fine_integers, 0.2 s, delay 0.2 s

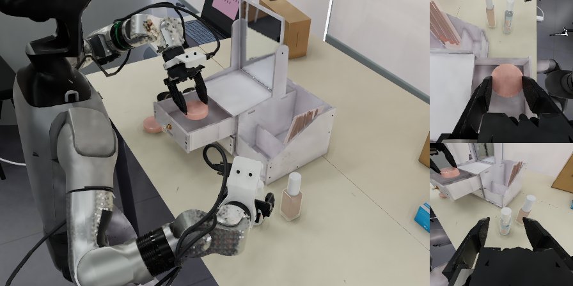R 246 -225 116, 70 60 -39, 65 -76 -1, 58. L 264 35 140, 6 -65 -76, -100 -10 0, 45. Camera -95 -693 712, 38 67 -64, 87 -49 0
24571,-22452,11561,-21943,-7986,-14464,5816,26432,3494,13952,19083,-17298,6988,4512

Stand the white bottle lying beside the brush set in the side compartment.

27112,-20487,9526,-21916,-7870,-14596,5828,26696,2757,9850,19295,-17235,6700,4002
